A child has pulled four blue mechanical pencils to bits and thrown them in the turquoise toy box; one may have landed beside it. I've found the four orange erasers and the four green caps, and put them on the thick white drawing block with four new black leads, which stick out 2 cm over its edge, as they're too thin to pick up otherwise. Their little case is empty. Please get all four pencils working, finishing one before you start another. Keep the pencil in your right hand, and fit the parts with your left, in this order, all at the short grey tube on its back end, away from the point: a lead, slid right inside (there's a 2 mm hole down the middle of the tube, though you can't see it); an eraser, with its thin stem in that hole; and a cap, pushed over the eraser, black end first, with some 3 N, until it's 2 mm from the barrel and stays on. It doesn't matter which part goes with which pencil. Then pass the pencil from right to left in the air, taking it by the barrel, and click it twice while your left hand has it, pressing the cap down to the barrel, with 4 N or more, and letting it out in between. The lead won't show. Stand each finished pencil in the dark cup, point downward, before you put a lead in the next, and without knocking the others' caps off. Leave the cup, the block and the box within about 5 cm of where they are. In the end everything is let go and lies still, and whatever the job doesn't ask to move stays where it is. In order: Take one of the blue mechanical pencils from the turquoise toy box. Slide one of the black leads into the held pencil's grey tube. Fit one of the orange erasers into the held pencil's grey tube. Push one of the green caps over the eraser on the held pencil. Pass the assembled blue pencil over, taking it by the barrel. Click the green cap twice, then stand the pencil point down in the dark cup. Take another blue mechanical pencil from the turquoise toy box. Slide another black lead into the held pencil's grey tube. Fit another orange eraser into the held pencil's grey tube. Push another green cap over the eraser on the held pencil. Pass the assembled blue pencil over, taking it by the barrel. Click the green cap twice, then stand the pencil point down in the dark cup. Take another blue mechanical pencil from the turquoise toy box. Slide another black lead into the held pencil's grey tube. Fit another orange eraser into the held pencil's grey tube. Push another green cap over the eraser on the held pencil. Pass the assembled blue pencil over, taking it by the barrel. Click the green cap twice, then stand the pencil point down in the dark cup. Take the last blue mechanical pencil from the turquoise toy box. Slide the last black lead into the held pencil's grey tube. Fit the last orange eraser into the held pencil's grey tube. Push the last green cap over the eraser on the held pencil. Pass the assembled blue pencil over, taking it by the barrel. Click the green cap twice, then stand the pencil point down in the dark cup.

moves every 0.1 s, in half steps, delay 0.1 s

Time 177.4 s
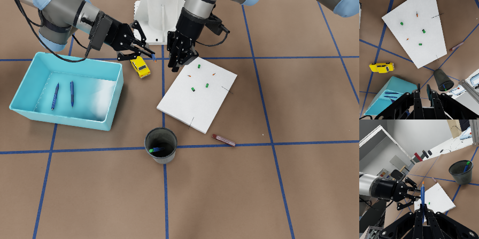C566 R486649373585550484451566443009 L501658367469587461550480415024

L534588515499582450500
L537586516501584451500
L538584517503584454500
L540580516504584456500
L540578516506582459500
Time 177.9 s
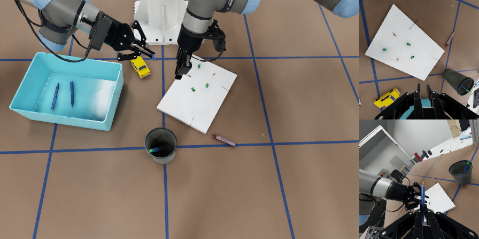C566 R486649373585550484451566443009 L506672369478594472503472404024

L541574518508580463500
L541570518510578466500
L539566519511576468500
L538560517512574472500
L538556517513570474500
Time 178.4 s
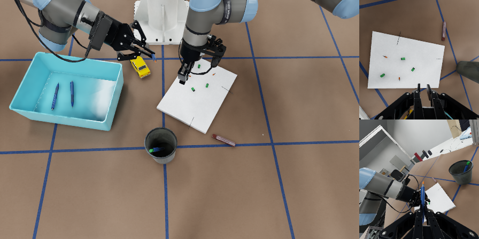C566 R486649373585550484451566443009 L512683372487598484459480411024

L535550517513566479500
L534546515514560480500
L531542514513556483500
L529536513513550486500
L526532513512544489500
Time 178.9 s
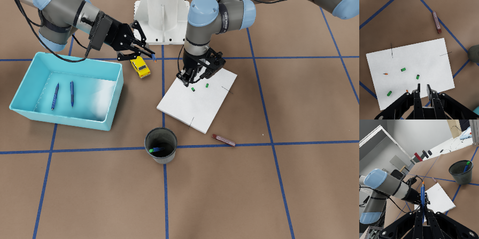C566 R486649373585550484451566443009 L517690375495600493430491430024

L522526510510538490500
L519522510509532492500
L516518507508526493500
L512512505506518494500
L508508502502512496500
